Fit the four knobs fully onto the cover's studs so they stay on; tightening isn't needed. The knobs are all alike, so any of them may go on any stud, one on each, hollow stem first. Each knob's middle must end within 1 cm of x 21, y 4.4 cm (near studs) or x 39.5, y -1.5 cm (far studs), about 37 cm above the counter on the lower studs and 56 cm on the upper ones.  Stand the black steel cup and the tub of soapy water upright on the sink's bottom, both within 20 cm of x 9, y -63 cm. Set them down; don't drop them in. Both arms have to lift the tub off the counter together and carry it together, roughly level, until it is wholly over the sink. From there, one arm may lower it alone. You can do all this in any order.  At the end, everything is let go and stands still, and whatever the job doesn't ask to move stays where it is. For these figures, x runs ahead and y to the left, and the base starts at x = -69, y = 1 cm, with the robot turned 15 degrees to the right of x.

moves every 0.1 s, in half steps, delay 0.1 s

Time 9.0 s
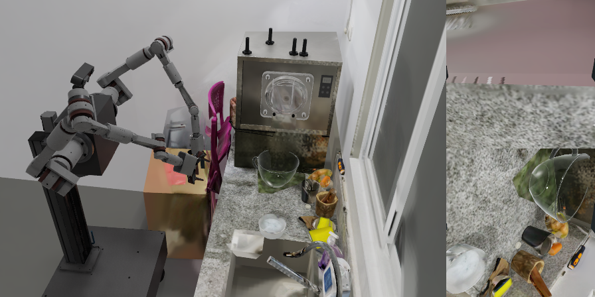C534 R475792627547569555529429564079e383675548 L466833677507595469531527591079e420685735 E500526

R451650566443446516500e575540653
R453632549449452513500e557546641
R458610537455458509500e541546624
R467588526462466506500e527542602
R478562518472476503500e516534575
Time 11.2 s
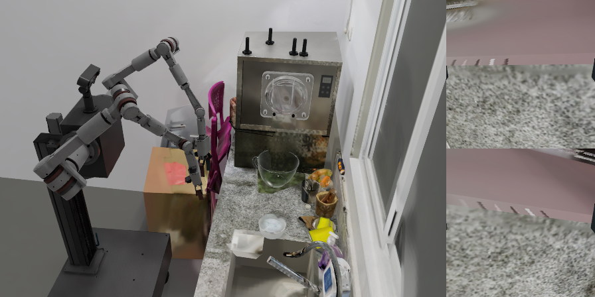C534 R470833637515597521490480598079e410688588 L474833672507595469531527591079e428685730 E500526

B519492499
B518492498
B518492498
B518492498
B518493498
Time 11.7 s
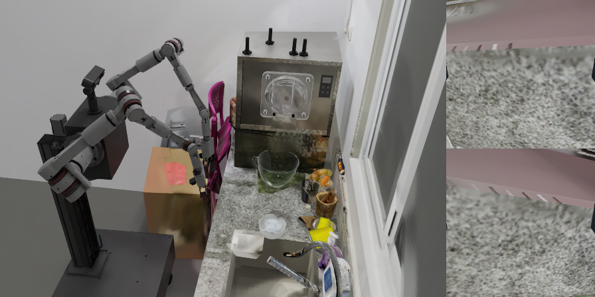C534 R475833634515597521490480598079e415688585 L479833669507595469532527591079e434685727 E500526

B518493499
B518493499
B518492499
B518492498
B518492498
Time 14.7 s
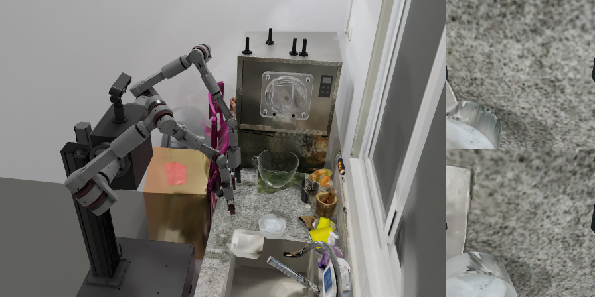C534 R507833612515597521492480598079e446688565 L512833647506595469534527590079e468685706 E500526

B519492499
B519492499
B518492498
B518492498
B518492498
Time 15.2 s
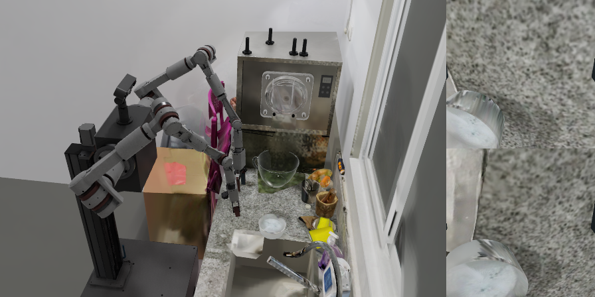C534 R512833609515597521493480598079e451688561 L518833644506595469534527590079e473685703 E500526

B518492498
B518492498
B518492498
B518493498
B519493499
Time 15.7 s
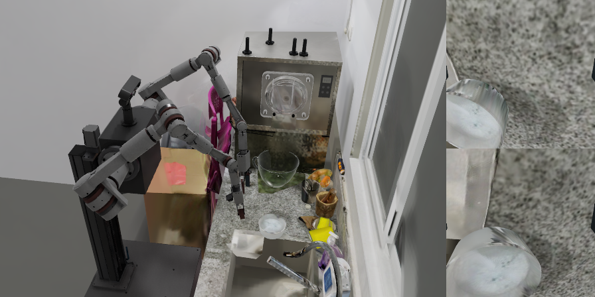C534 R517833605515597520493480598079e456688558 L523833640506595469535527590079e479685699 E500526

B519493499
B519492499
B518492498
B518492498
B518492498
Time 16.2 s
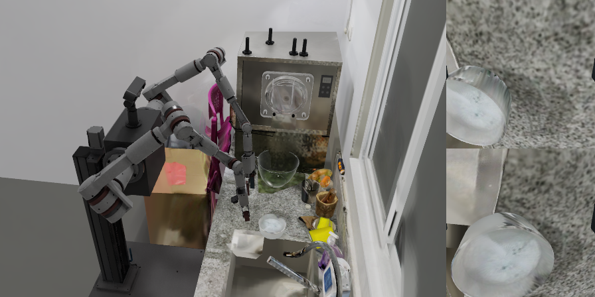C534 R522833602515597520493480598079e460688555 L528833637506595469535527590079e484685696 E500526

B518492498
B518492498
B518492498
B518492499
B518492499
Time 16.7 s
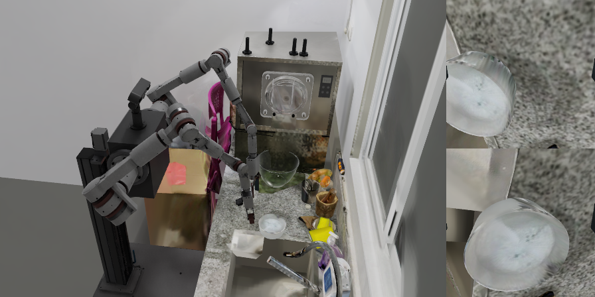C534 R527833598515597520494480598079e465688551 L533833633506595469535527590079e489685692 E500526

B518493498
B519493498
B519493498
B519492498
B518492499
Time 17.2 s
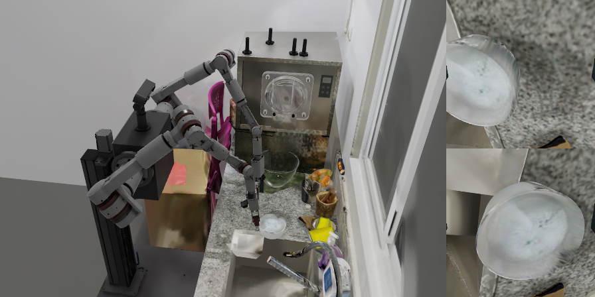C534 R533833594515597520494480598079e471688548 L539833629505595469536527589079e495685689 E500526

B518492499
B518492498
B518492498
B518492498
B518492498
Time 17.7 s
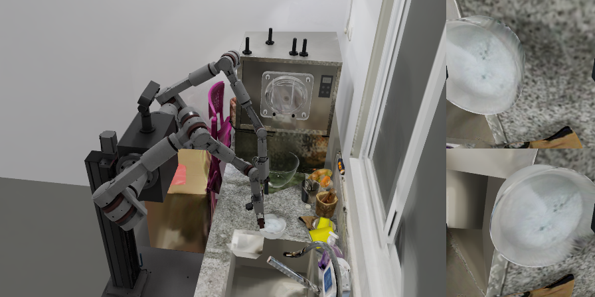C534 R538833590516597520494480598079e475688544 L544833625505595469536527589079e501685685 E500526

B518492498
B514494499
B509496499
B505498500
hold
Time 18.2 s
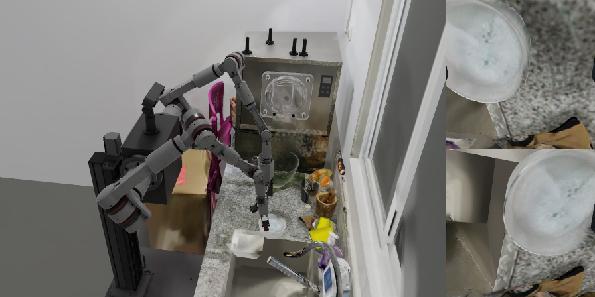C534 R541833587516597520495480598079e479688541 L548833622505595469536527589079e505685682 E500528

hold
hold
E514575
E514575
E506532
hold
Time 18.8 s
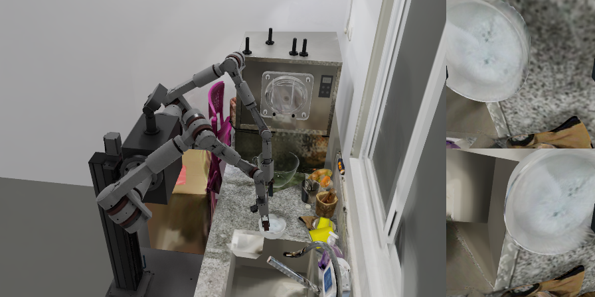C534 R541833587516597520495480598079e479688541 L548833622505595469536527589079e505685682 E503541

hold
hold
R508508497500500500460 L507508495500500500460
R518516496500500500460 L515514490500500500460
R522520497500500502469 L519518488500500500469
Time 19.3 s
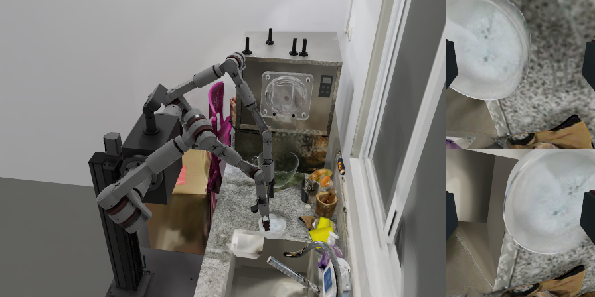C534 R543834587516597520495480598050e481690540 L550834621506595469536527589052e506687682 E503541

R516516498500500502489e523522475 L515514490500500500488
R514518498e523522475 L511516491
R512520503 L511520491
R514522500 L511522489
R512520501 L511518491
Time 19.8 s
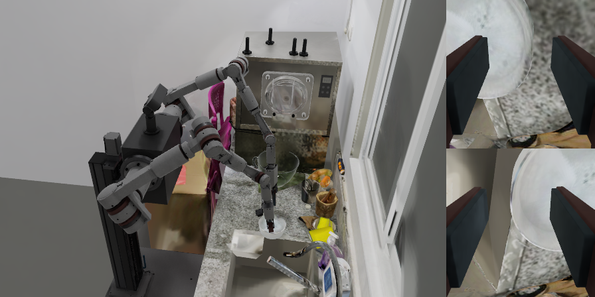C534 R547838586515597521495480598038e486695537 L553838618505595468536528589038e509691679 E503541

R508520501e518522480 L507518491
R506518501e519522476 L505518493
R504516504 L503516494
R504516504 L505514493
R504514502 L503514494
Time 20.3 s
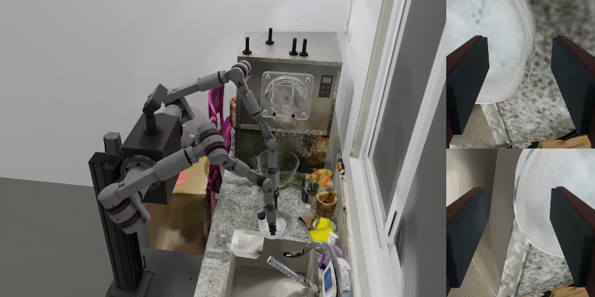C534 R550843587515597520495480598038e490701534 L555843616505595468536528589038e512695677 E503541

R504512502e512518483 L502512496
R504510502e513518476 L502508496
R502510502 L502508496
R500510502 L502510498
R500508502 L502510498
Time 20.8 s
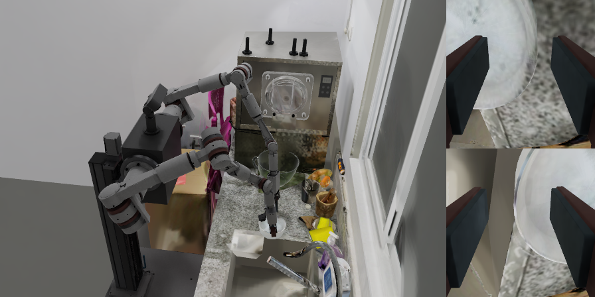C534 R550846587515597520495480598038e492704532 L555845615505595468536528589038e513697676 E503541

R500508502e510514483 L500508498
R502508502e511516477 L500506498
R500508502 L500506496
R500506502 L502506496
R500504502 L502506498
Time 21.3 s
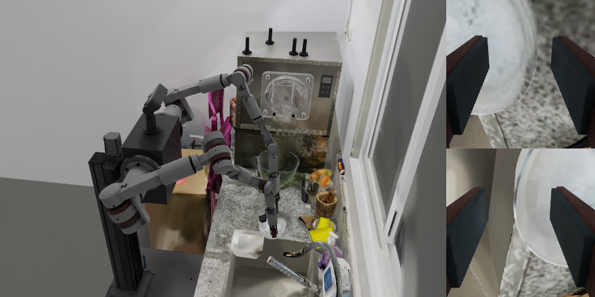C534 R551848587515597520495480598038e494707529 L555847615505595468536528589038e514699676 E503541

R500506500e508512483 L500504498
R500506500e509516477 L500504498
R500506502 L500504498
R500504502 L500504498
R500504502 L500506498
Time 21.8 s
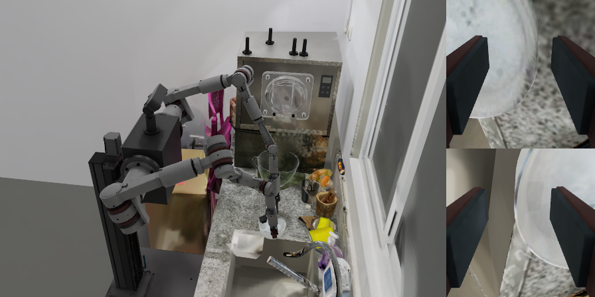C534 R552849587515597520495480598038e495709527 L555848614505595469536528589038e514700675 E503541

R500506502 L502506498
R500506502e508516481 L502504498
R500504500e509518477 L500504498
R500504502 L500504498
hold
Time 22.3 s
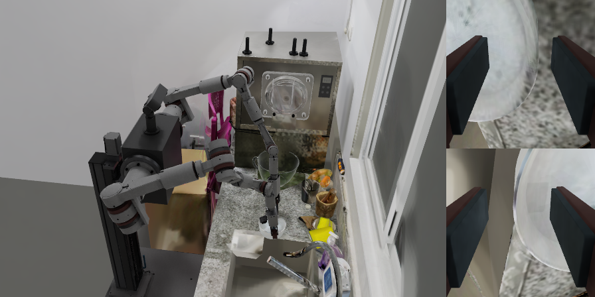C534 R552850588515597520495480598038e496711525 L556849614505595469536528589038e515701675 E503541

R500502500500502500462 L500502500498500500462
R500502500500502500462e503506492 L500500500498500500462
R500500500500500500474e503506490 L500500502500500500473e497500494
R500500502500500500492 L500500500500500500493
R500500500500500500492 L500502498500500500493
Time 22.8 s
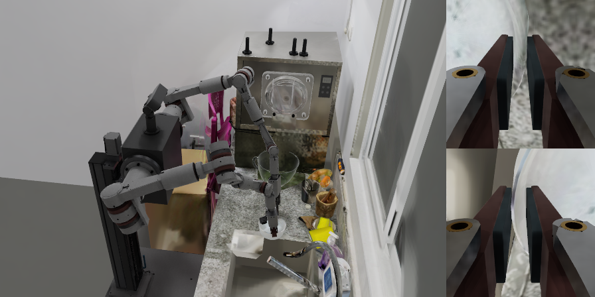C534 R552850587515597520495481598008e497712523 L557850615506595468536528589008e515701675 E503541

R500500500500500500492 L500500498500500500493
hold
hold
hold
hold
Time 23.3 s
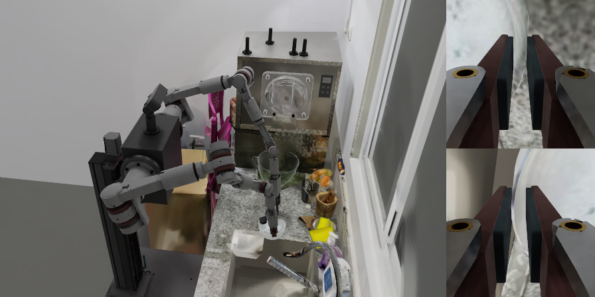C534 R552850587515597520495481598008e497712524 L557850615506595468536527589008e515701675 E503541

R500492500 L500494500
R500486500 L500486500
R502474500 L500472500
R502462498 L502462496
R504456485e490486463 L508454483
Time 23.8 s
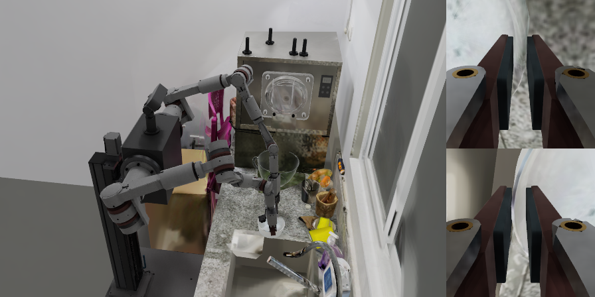C534 R551846587514597520495481598008e495710521 L556845615505595469536527589008e512698673 E503541

R509452475e491486453 L509452473
R516454460 L516454460
R518456450 L518454448
R519456441 L519456439
R521458439 L521458437e487506471
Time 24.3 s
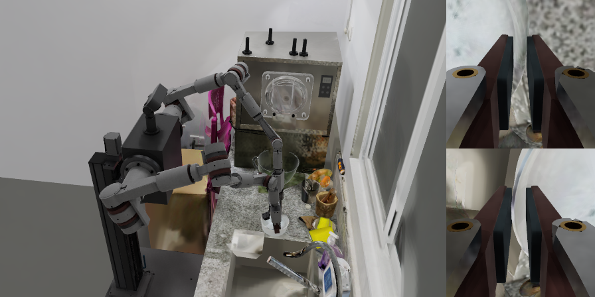C534 R554834576514597520495481598008e492706510 L559833604505595469535528590008e506695666 E503541

R521458437 L521460435e493510475
R521458437 L521458435
R521458439 L519460437
R521460441 L519462439
R520464447 L518466446
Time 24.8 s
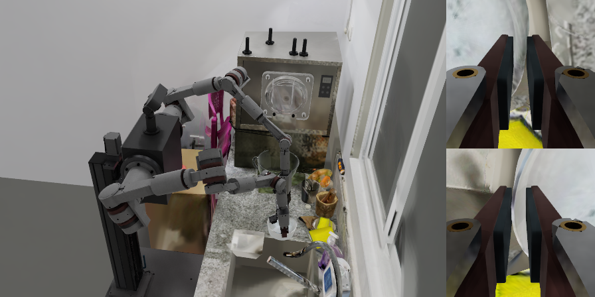C534 R559824560514597520495481598008e487703498 L564823587505595469535528590008e503698659 E503541

R517468452 L516468450e509520489
R513472458 L511474458e514518496
R512476464 L510476461
R509484475 L509484471
R508488483 L506488481
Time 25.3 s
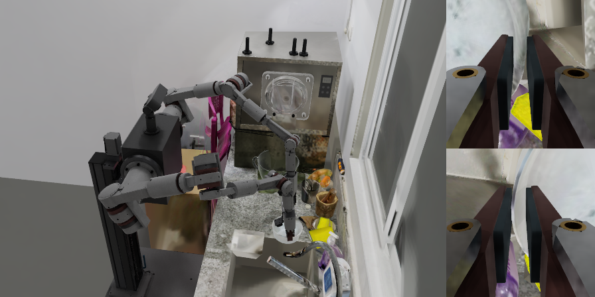C534 R562818550514597520495481598008e485703492 L567817578505595469535528589008e504702656 E503541

R505492491 L503494492
R502498496 L502498496e507504505
hold
hold
hold
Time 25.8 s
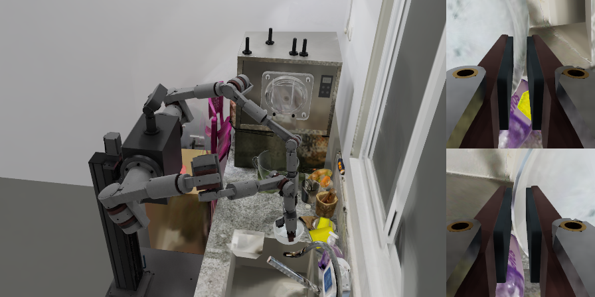C534 R562817549514597520495481598008e484703490 L568816576505595469535527589008e504703655 E503541

hold
L500500500500502500524
L500500500500500500524
L500500500498498500520
hold
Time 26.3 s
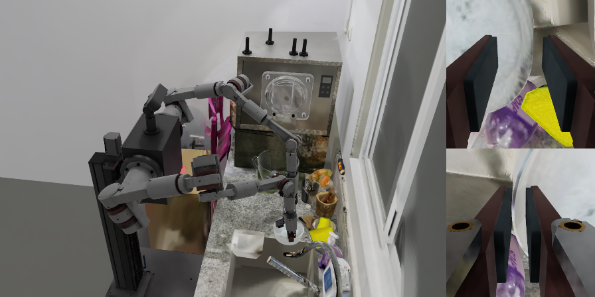C534 R562817549514597520496481598008e484703490 L567815575505595468536528589029e504702655 E503541

hold
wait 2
L501458508
L502416516
L490406539500500500509
L473416564500500500509
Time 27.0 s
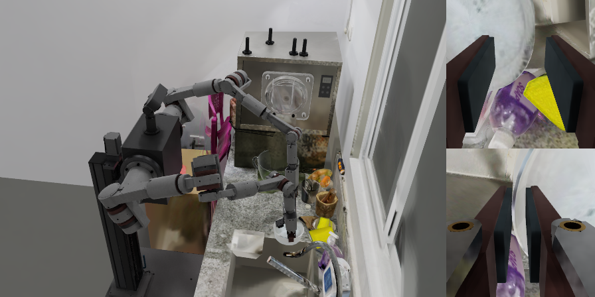C534 R562817549514597520496481598008e484703490 L566802579505595468536528589033e502696659 E503541

L483452542500500500506
L497484510e500486520
Le507498511
hold
hold
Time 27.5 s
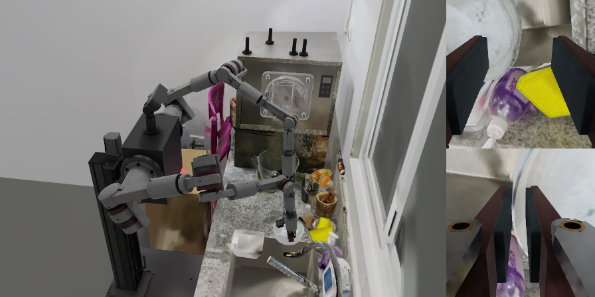C534 R563817549514597520495481598008e485703491 L564796585505595468536528589038e498688664 E503541

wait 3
R500522502502500502492e509508505
R499582506503502508492e529530523
R495654507503504512492e554560546
R489710505503504512492e568586567
R488734499501502508492e572606580
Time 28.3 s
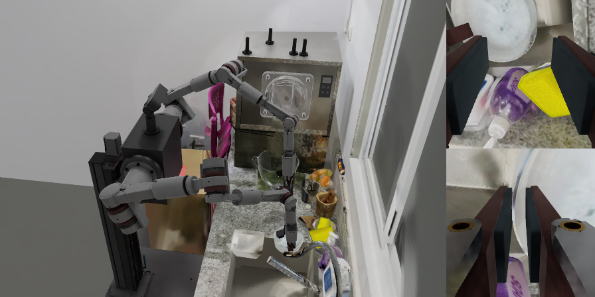C534 R563844550510597523500476597008e492714499 L564796585505595468536528589038e499688664 E503541

R488734497e565620591
R490714497494498497493e553620592
R496676500493496491493e536608584
R497628506495494491493e522586568
R501574506495496495493e511554543
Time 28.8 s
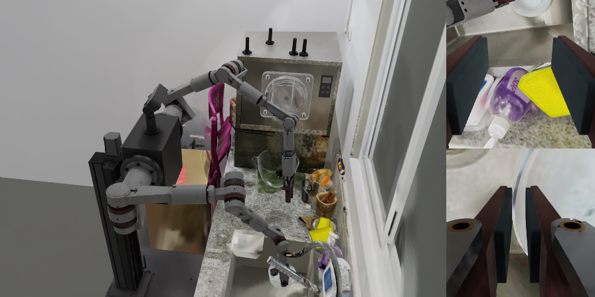C534 R562891550513597521497479598008e504738517 L564796585505595468536528589038e499688664 E503541

R498530504e504522518
R500508502
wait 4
R500504500
R500506500
R500506500
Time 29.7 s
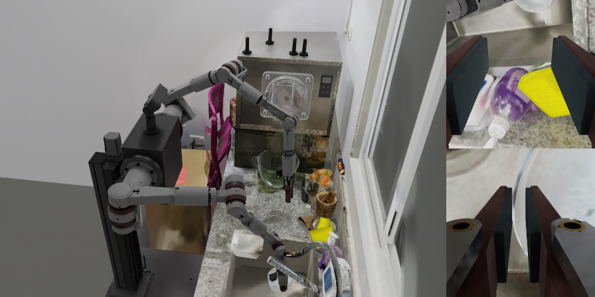C534 R561898551514597520496481598008e505745522 L564796585505595468536528589038e499688664 E503541

R500506500
R498508500
R500506500e500508486
R500506500e500508486
R500504502
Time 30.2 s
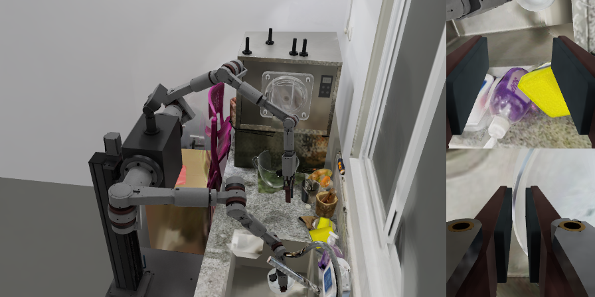C534 R562900551514597520495481598008e506747521 L564796585505595468536528589038e499688664 E503541

R500504500
R500506500
R500506500
R500506498
R500504500
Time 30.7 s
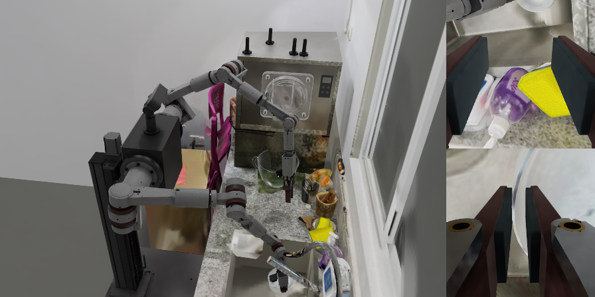C534 R562900551514597520495481598008e506748520 L564796585505595468536528589038e499688664 E503541

R500506500
R500506500e498508486
R498506500e500508486
R500500500
R500500500
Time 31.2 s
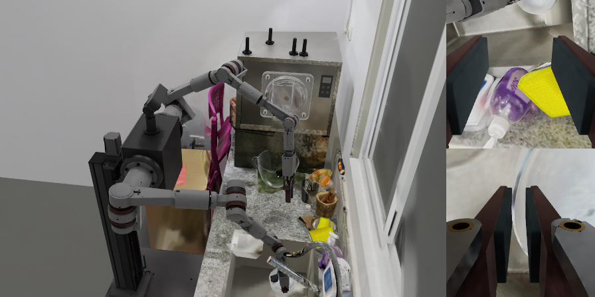C534 R564901551515597520495481598008e506749519 L564796585505595468536528589038e499688664 E503541

hold
hold
R500500500500500500524
R500500500500500500524
R500500500500500500520
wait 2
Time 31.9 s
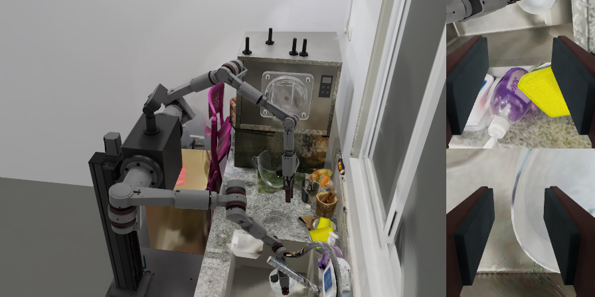C534 R564901551515597520495481598030e505746519 L564796585505595468536528589038e499688664 E503541

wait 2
R500454500
R498406500
R502382498500500500508
R508380499500500498508
R506384499500500498506
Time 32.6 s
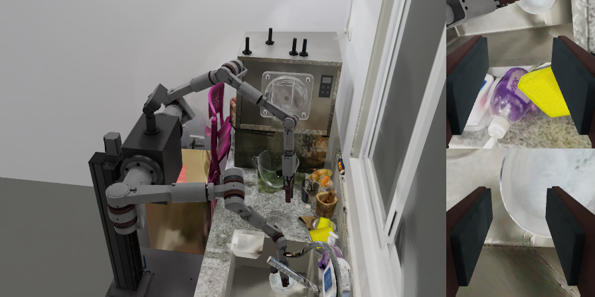C534 R562884551514597520495481598035e503733517 L564796585505595468536528589038e499688664 E503541

R506384499
R504384500
R504382500
R504382500
R504384502e459432477
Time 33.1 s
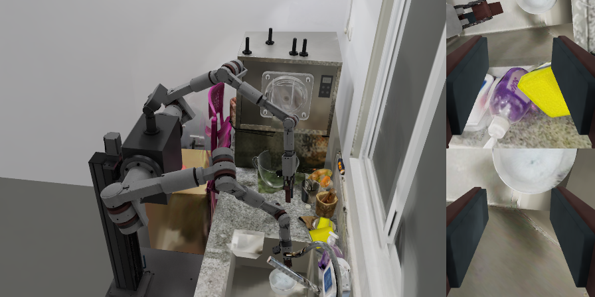C534 R562854551514597520496481598038e495711515 L564796585505595468536528589038e499688664 E503541

R504384502e459438479
R504384502
R506432501
R504480500
hold
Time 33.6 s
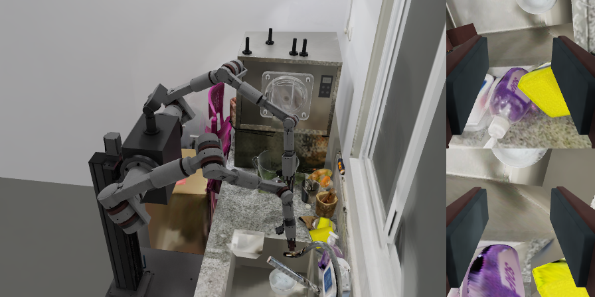C534 R564829551516597520495481598038e486696511 L564796585505595468536528589038e499688665 E503541

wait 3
B501505500
B501510500
B501514500
B501518500
B501519500
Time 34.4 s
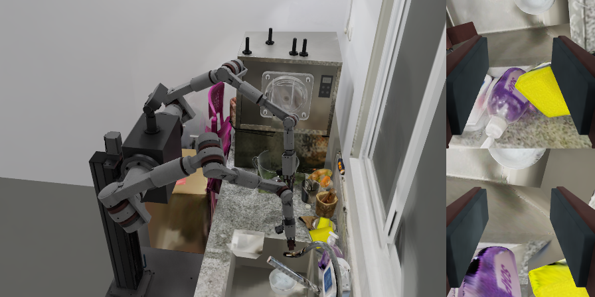C534 R564829554515597520495481598038e487696513 L564796587505595468536528589038e499688667 E503541

B502519500
B502519500
B502519500
B501519500
B501519500
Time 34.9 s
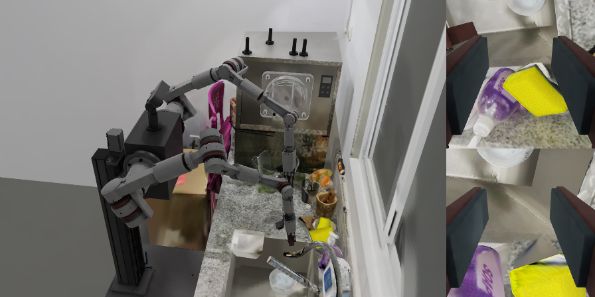C534 R565829560515597520495481598038e488696520 L565796593505595468536528589038e500688673 E503541

B501519500
B501519500
B502519500
B502519501
B502519500
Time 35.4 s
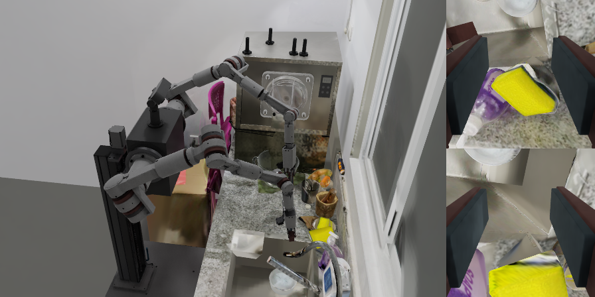C534 R566829566515597520495481598038e489696526 L566796599505595468536528589038e501688679 E503541

B501519500
B501519500
B501519500
B501519500
B501519500
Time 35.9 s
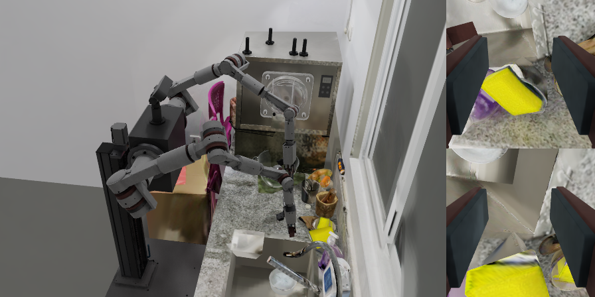C534 R567829572515597520495481598038e490696532 L567796605505595468536528589038e502688685 E503541

B502519500
B502519501
B502519501
B501519500
B501519500
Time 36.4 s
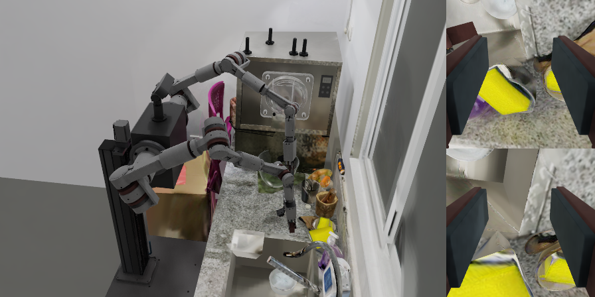C534 R568829577515597520495481598038e491696537 L569796611505595468536528589038e503688691 E503541

B501519500
B501519500
B502519500
B501514500
B501509500
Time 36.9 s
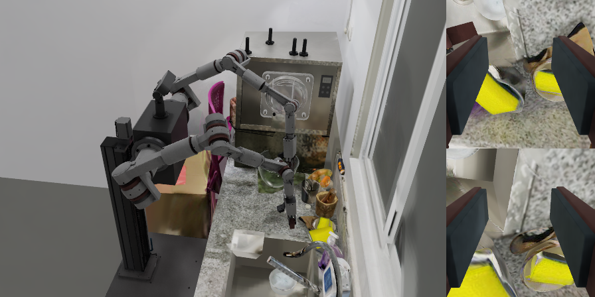C534 R569829584515597520495481598038e492696543 L570796617505595468536528589038e504688696 E503541

B501505500
hold
hold
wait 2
L503490506500500498500e494492503
L509464523503500494500e483478512
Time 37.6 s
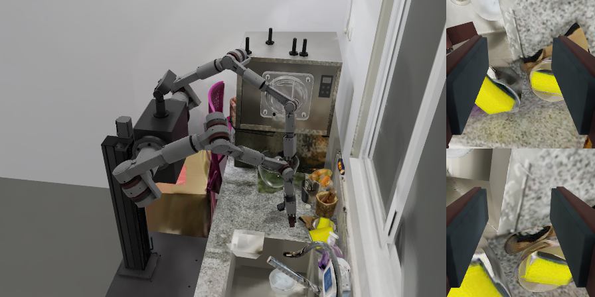C534 R569829585515597520495481598038e492696545 L570796619505595468536528589038e503687699 E503541

L517426546507498491500e466458522
L522388570509496487500e450440534
L518358588510494483500e429426547
L511330607510492479500e410418555
L496312623511490477500e389416563
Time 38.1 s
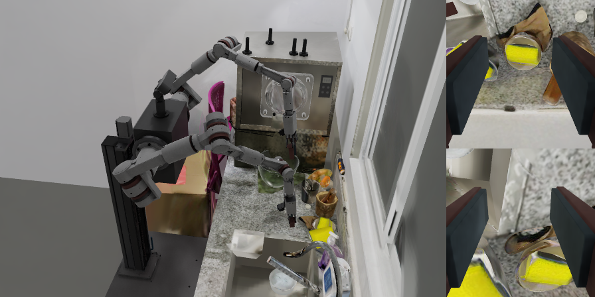C534 R569829585515597520495481598038e492696545 L573765638518595476536516592038e488673709 E503541

L476300636511488477500e373422569
L455294644511486477500e360432575
L433298651509482475500e348444580
L411310651507482475500e341460583
L395328649505482477500e340478581
